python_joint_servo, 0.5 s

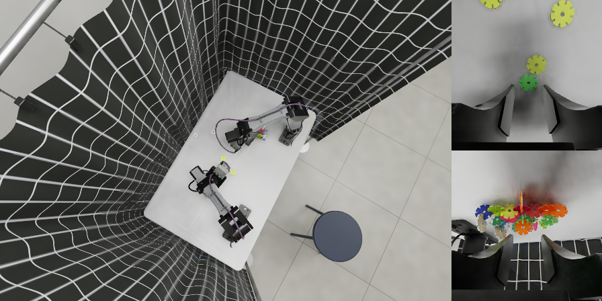R joints 48 101 71 -72 9 -32, 192 -168 76, -2 -26 -97, 99 -16 2, 44. L joints -19 88 49 -46 29 78, 222 176 33, -9 -48 -87, -99 16 1, 44. Camera 118 252 1385, 10 -18 -98, -85 -52 1
right.servo_j([0.833, 1.767, 1.238, -1.253, 0.158, -0.563])
right.gripper.move(0.044)
left.servo_j([-0.340, 1.536, 0.855, -0.796, 0.502, 1.364])
left.gripper.move(0.044)

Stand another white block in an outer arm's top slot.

right.servo_j([0.855, 1.786, 1.354, -0.919, 0.447, -0.209])
